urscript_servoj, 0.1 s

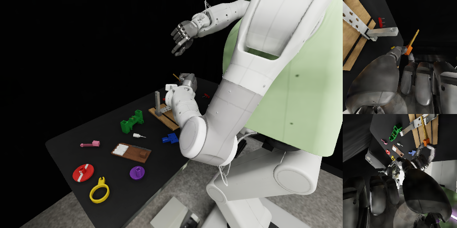R joints 119 -44 -30 94 -124 -47 30, 441 -15 364, 36 58 -73, 19 -81 -55, 26, tips -45 -78 197, -43 -112 197, -24 -79 96, -4 -83 91, 16 -88 80. L joints 23 -27 46 95 120 -37 -13, 409 -47 208, 87 -47 -16, -31 -77 56, 12, tips -40 84 193, -41 103 193, -25 76 99, -5 79 94, 14 82 85. Camera -67 610 564, 53 -62 -57, -76 -65 0
servoj([2.0763, -0.7645, -0.5272, 1.6349, -2.1648, -0.8164, 0.5171]) # right
rq_move(184) # right
set_thumb([-0.045, -0.078, 0.197]) # right
set_index([-0.043, -0.112, 0.197]) # right
set_middle([-0.024, -0.079, 0.096]) # right
set_ring([-0.004, -0.083, 0.091]) # right
set_little([0.016, -0.088, 0.080]) # right
servoj([0.4061, -0.4739, 0.8030, 1.6635, 2.1002, -0.6534, -0.2191]) # left
rq_move(223) # left
set_thumb([-0.040, 0.084, 0.193]) # left
set_index([-0.041, 0.103, 0.193]) # left
set_middle([-0.025, 0.076, 0.099]) # left
set_ring([-0.005, 0.079, 0.094]) # left
set_little([0.014, 0.082, 0.085]) # left

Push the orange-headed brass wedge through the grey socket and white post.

rq_move(175) # right
set_thumb([-0.045, -0.079, 0.197]) # right
set_index([-0.043, -0.111, 0.197]) # right
servoj([0.4172, -0.4574, 0.6578, 1.6332, 2.0232, -0.5426, -0.0613]) # left
rq_move(255) # left
set_thumb([-0.040, 0.083, 0.193]) # left
set_index([-0.041, 0.104, 0.193]) # left
